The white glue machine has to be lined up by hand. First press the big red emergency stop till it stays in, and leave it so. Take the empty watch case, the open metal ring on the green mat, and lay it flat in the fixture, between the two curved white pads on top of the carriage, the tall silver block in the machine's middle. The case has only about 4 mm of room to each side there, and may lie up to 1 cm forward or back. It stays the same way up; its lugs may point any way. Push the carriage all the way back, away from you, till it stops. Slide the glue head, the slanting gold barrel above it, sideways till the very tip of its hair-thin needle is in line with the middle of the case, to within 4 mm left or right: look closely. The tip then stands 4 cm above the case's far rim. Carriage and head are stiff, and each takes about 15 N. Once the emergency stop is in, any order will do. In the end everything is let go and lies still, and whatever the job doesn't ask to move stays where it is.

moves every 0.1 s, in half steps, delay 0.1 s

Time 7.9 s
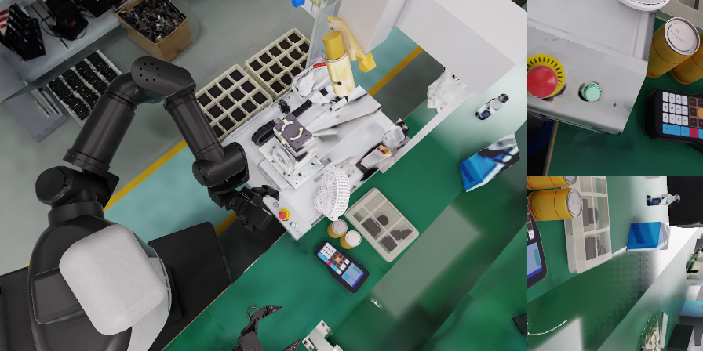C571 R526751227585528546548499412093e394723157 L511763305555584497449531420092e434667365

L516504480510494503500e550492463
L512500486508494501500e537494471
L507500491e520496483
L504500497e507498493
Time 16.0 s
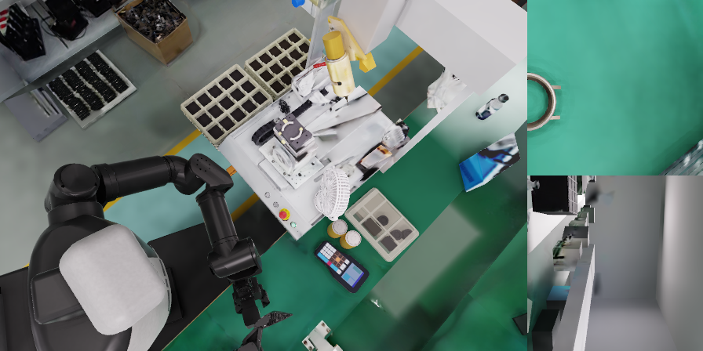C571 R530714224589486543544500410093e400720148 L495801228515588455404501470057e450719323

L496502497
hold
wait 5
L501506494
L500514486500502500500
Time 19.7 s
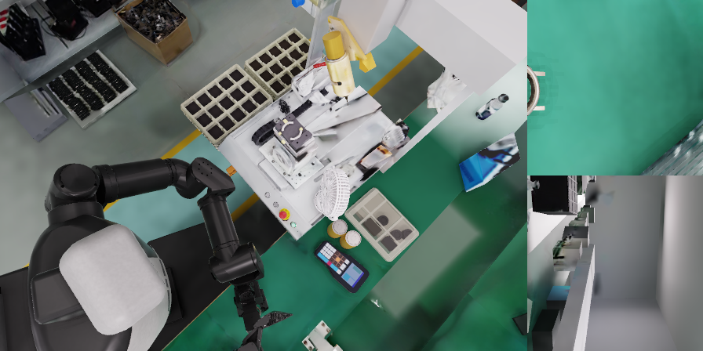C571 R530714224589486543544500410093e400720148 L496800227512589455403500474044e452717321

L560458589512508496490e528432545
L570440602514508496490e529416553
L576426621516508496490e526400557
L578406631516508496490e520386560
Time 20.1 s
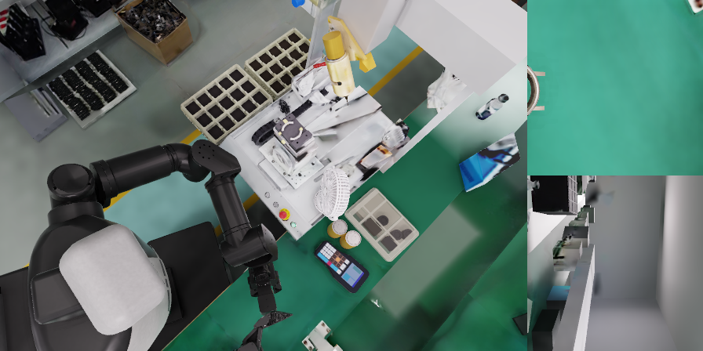C571 R530714224589486543544500410093e400720148 L507791245510592462402502480044e457703330

L577388641518506496490e510376559
L569370644520502495490e497370555
L559356642518500496490e485368552
L544344633516500498490e470368548
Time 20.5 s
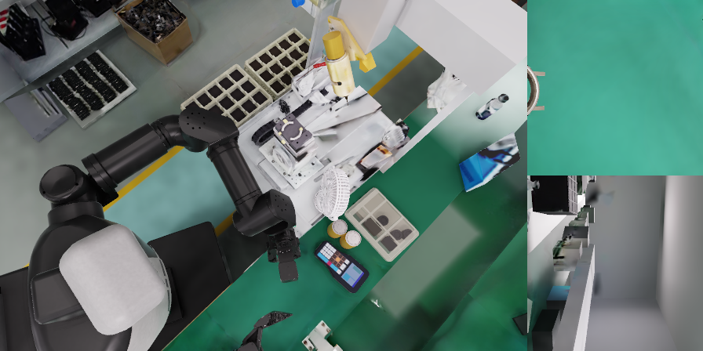C571 R530714224589486543544500410093e400720148 L519771269510595471401505484044e459682340

L529338629514498498490e459374542
L515336617512498496490e448382537
L500340605510496497490e442392532
L487350588508496497490e439406524
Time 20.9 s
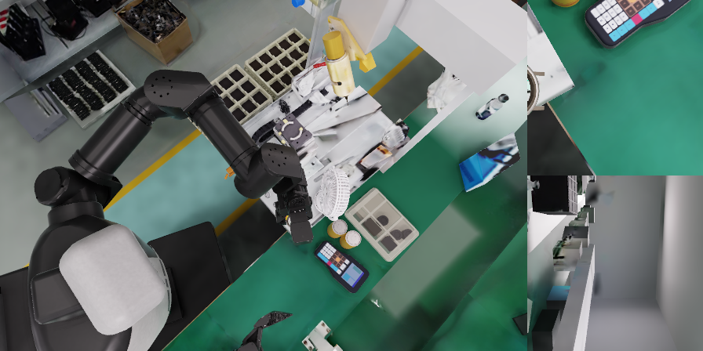C571 R530714224589486543544500410093e400720148 L524735297509598481402506484044e450654350

L477366574506496497490e440422518
L474384560506496499490e443438513
L474406546e453452510
L480432531502498498490e463466507
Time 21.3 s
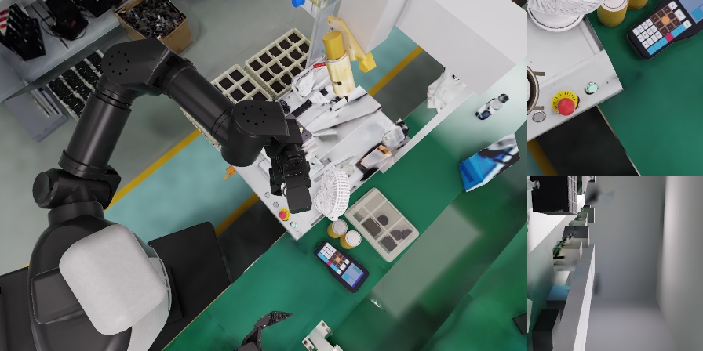C571 R530714224589486543544500410093e400720148 L519709311510598485402507482044e439639354

L486462520e476480505
L493486507e492492501
L496498503
hold
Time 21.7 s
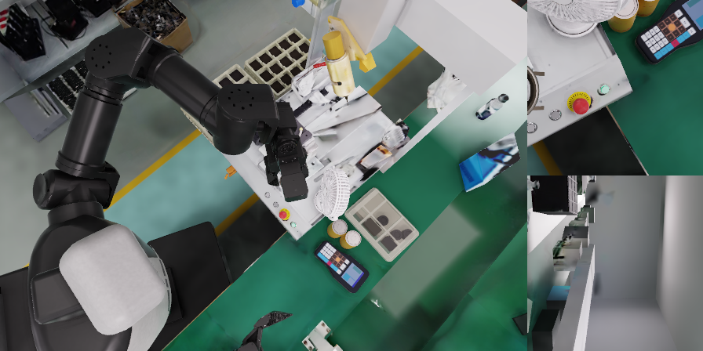C571 R530714224589486543544500410093e400720148 L518702314511598486402509481044e434635355

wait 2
L506496517494492499490e495510509
L526490563477474497490e482534533
L543490628461450493490e465564555
L536500681457436492490e450578565
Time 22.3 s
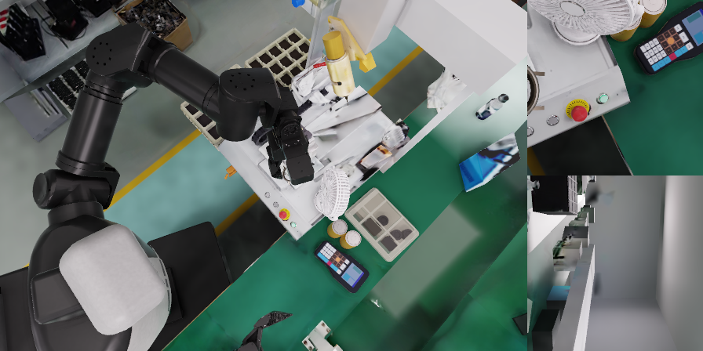C571 R530714224589486543544500410093e400720148 L520701319513597480404508473044e433638357

L512512688461438493490e447572555
L496516636473458497490e460548535
L496508559488482500490e484520514
L501500508
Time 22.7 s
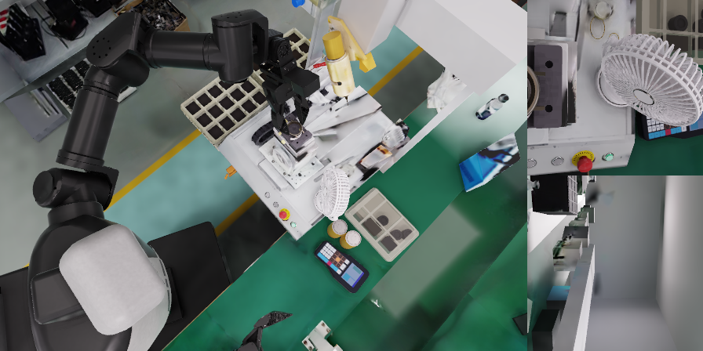C571 R530714224589486543544500410093e400720148 L523702354529589464423500436044e423651368

L501498496
hold
hold
L498508498
L496516499
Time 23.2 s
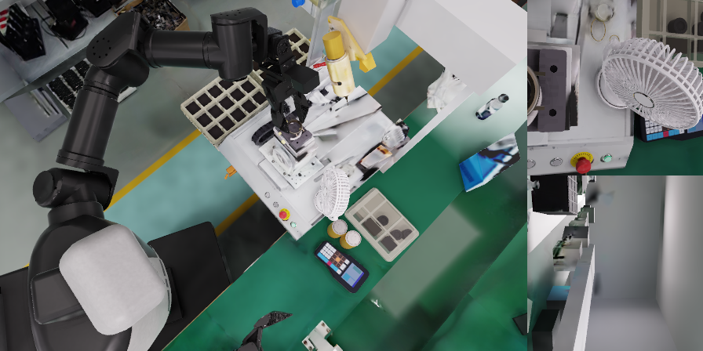C571 R530714224589486543544500410093e400720148 L523702354530588464423500436044e423652368

L494518501
L496516501
L498514500
L498514498
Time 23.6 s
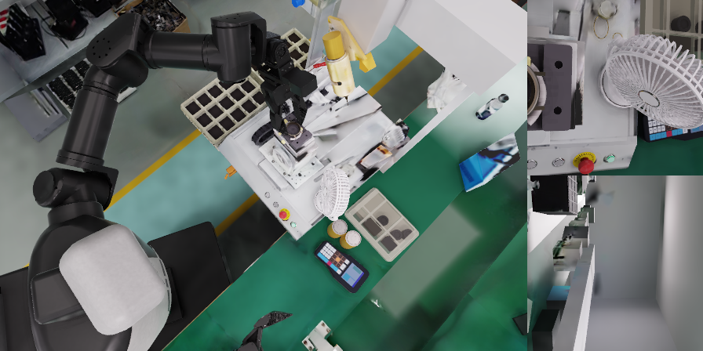C571 R530714224589486543544500410093e400720148 L522706354530588464423499436044e422653369

L498512500
L500508500
L500504500500500500514
L500502500500500500513
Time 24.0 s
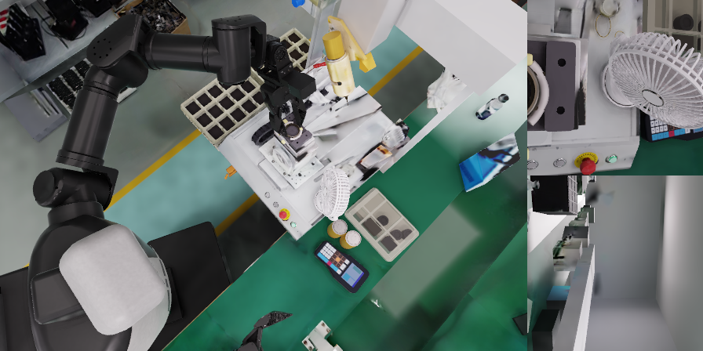C571 R530714224589486543544500410093e400720148 L522707354530588463423499436045e422654369

L500502500500500500510
hold
hold
hold
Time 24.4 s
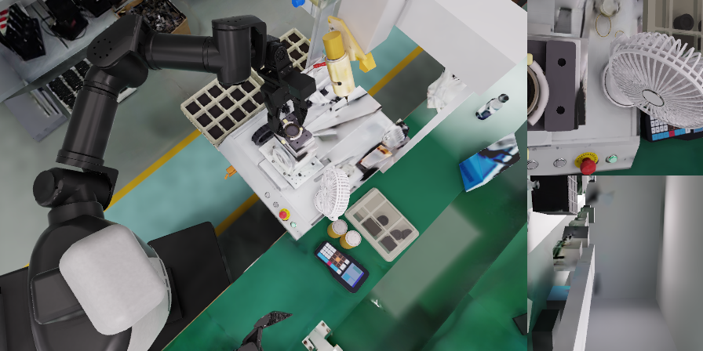C571 R530714224589486543544500410093e400720148 L522708354530588463423499436056e422654369

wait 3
L500488500
L500476500
L502466502
L502474502
L502488502
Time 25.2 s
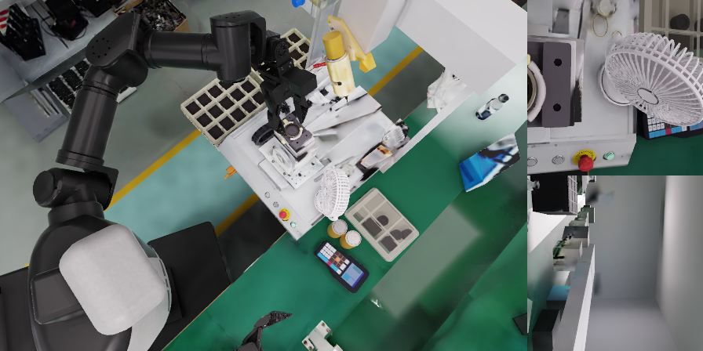C571 R530714224589486543544500410093e400720148 L522704354530588463423499436056e422652369

hold
hold
hold
L489498495509498495460
L480498488517498490460
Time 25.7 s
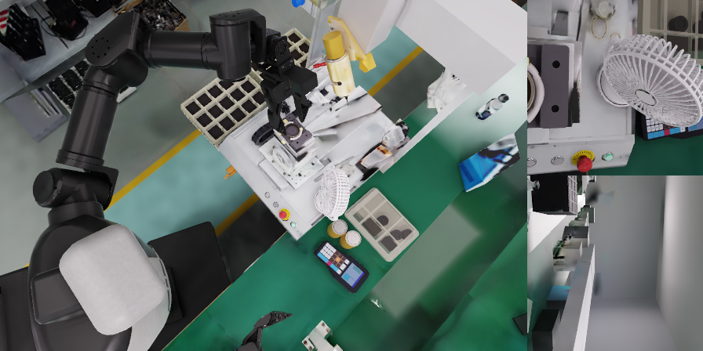C571 R530714224589486543544500410093e400720148 L522703354531589465423501436052e421652369

L473496481521500487460
L482498486513502492470
L482498486513502492483
L478500489519498489494
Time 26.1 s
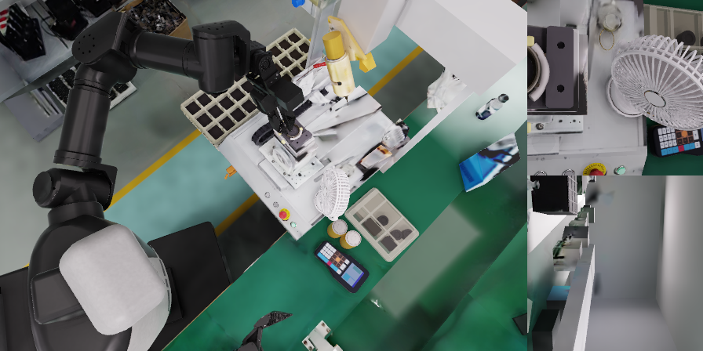C571 R530714224589486543544500410093e400720148 L519703352536590474424512436005e415652371

L473498481519500487500
L482498486513502492500
L482500488515500492500
L480502488521498487500
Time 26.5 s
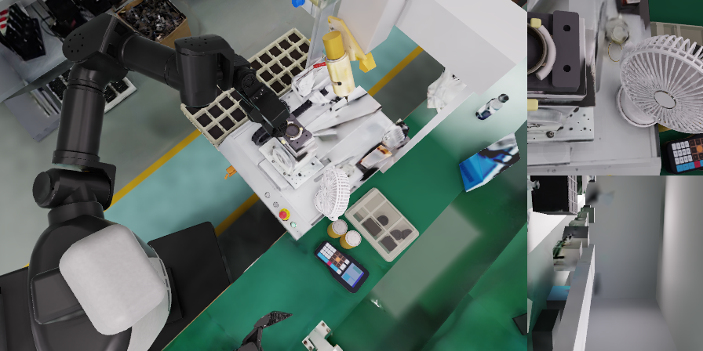C571 R530714224589486543544500410093e400720148 L514703350543589487426527438000e410653372

L475502481519500487500
L486512488518502484500
L496522497518502482500
L494530497514500484500
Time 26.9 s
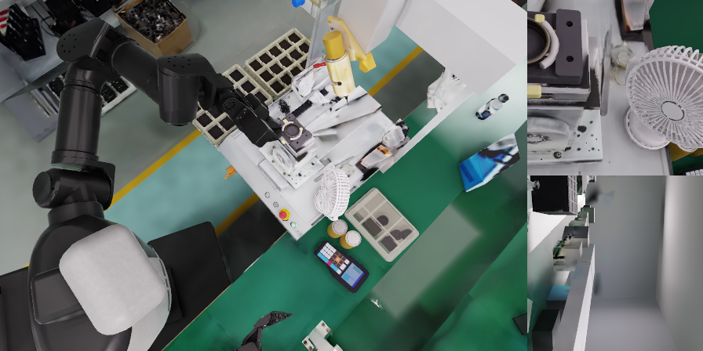C571 R530714224589486543544500410093e400720148 L512705348554584500431544442000e406655373

L496530497514500484500
L496530499516502484500
L496534499516502484500
L496524499509500491500
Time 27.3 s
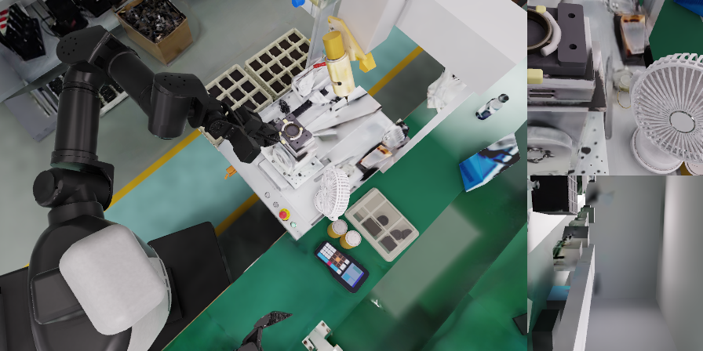C571 R530714224589486543544500410093e400720148 L512709348563577508437557447000e402659375

L500514502
L514498512
L516502512
L516504512
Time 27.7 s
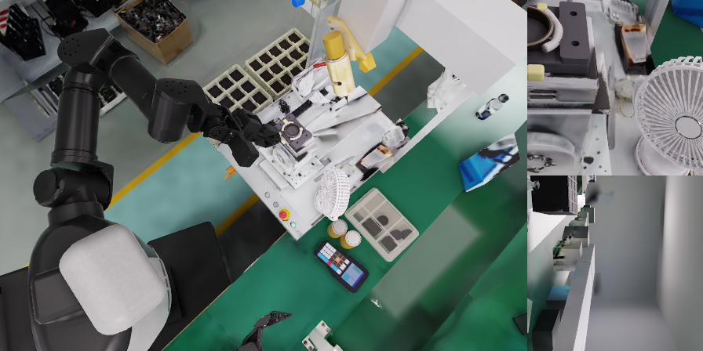C571 R530714224589486543544500410093e400720148 L513712350566574511440562450000e402661375

L514502512e500490498
L514502514e500488498
L517496520
L519494526
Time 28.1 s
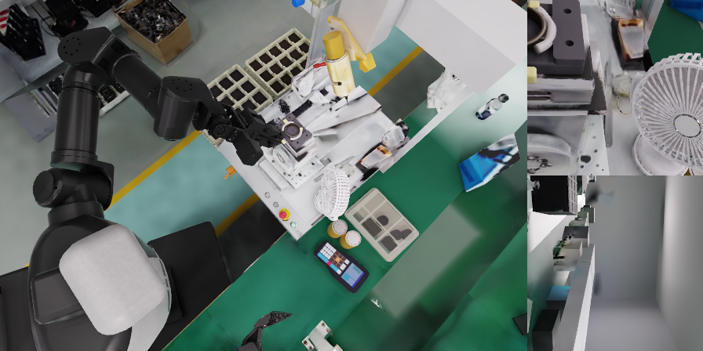C571 R530714224589486543544500410093e400720148 L515713350565575509437560450000e402660375

L524492531
L526492533
L529492535
L529492535
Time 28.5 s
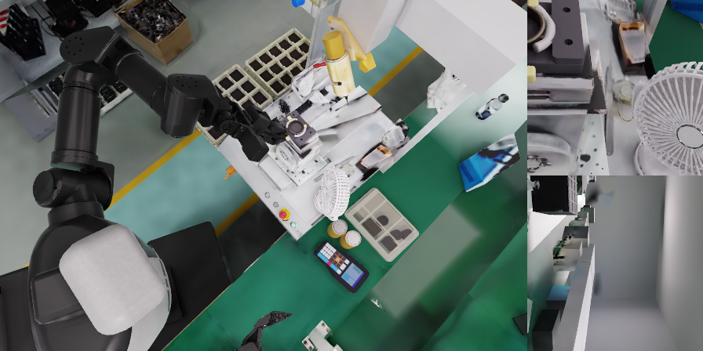C571 R530714224589486543544500410093e400720148 L518713352565576509437560450000e404659374

L526492533
L527492535
L529492537
L531492536
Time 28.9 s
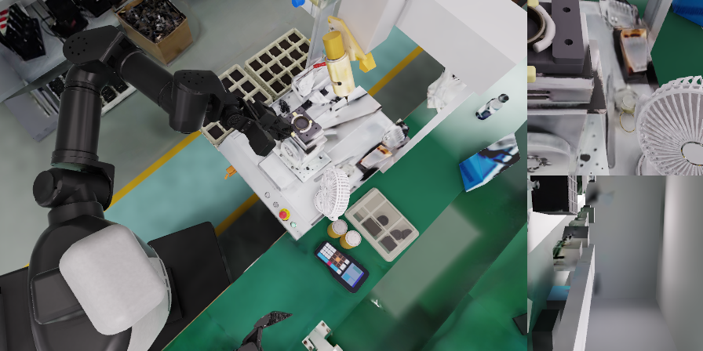C571 R530714224589486543544500410093e400720148 L522713356565576509437560450000e405659374

L531492536
L529492535
L529492535
L529492535
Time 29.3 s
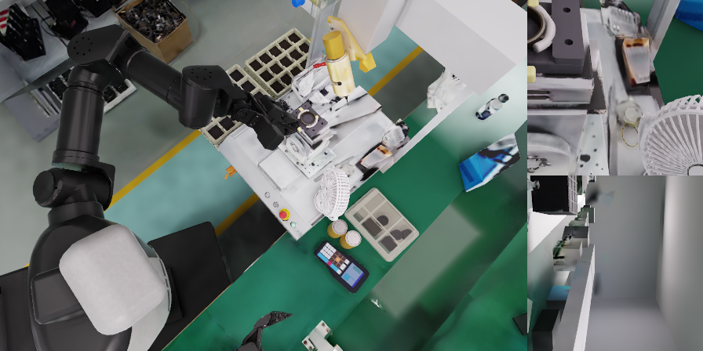C571 R530714224589486543544500410093e400720148 L526713359565576509438560450000e407659374

L529492537
L529492535
L526492533
L518492526
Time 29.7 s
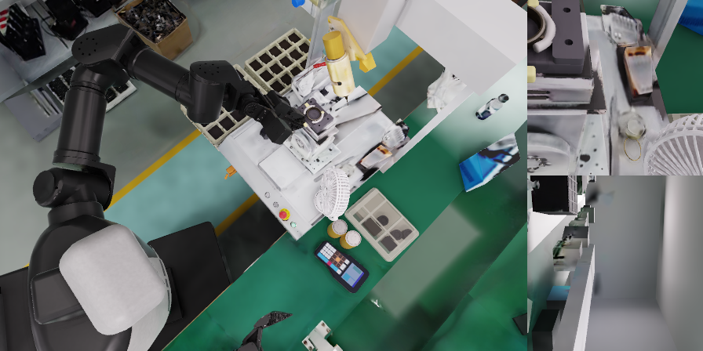C571 R530714224589486543544500410093e400720148 L531713363565576509438560450000e410659373

L518492526
L520492528
L522492529
L520492528
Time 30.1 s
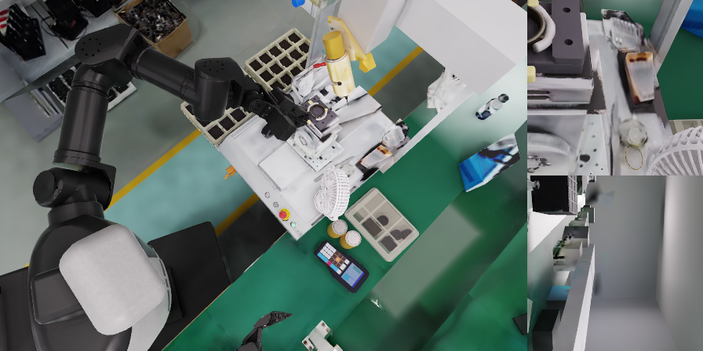C571 R530714224589486543544500410093e400720148 L534713365565575509438560450000e412658373

L518492528
L518492526
L515492524
L515492524
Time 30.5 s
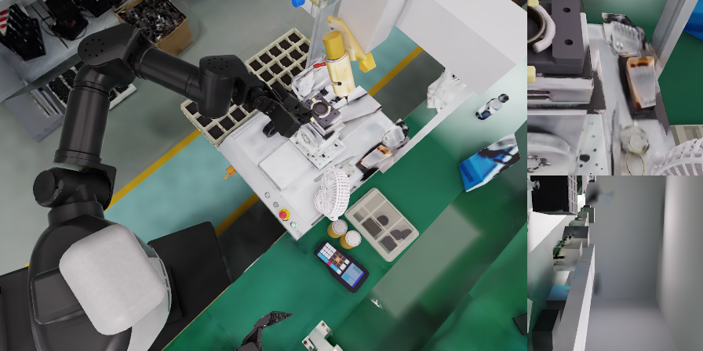C571 R530714224589486543544500410093e400720148 L536713367565575509438560450000e413658373

L515492522
L513492523
L513492523
L513492523
